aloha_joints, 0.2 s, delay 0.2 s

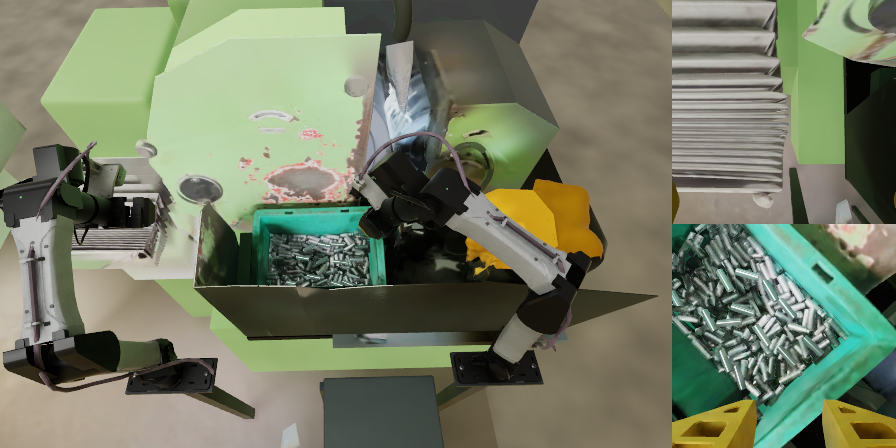R joints 50 96 107 -70 2 2, 264 -93 278, 36 38 -85, 74 -67 1, 28. L joints 13 77 98 -84 6 11, 274 444 304, 48 0 -88, 1 -100 1, 94. Camera -186 -12 973, 54 0 -84, -2 -100 -1
[0.222, 1.337, 1.705, -1.459, 0.112, 0.191, 1.00, 0.874, 1.677, 1.875, -1.213, 0.037, 0.027, 0.30]

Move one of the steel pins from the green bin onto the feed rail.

[0.222, 1.337, 1.705, -1.459, 0.112, 0.191, 1.00, 0.911, 1.771, 1.992, -1.236, 0.002, -0.006, 0.29]
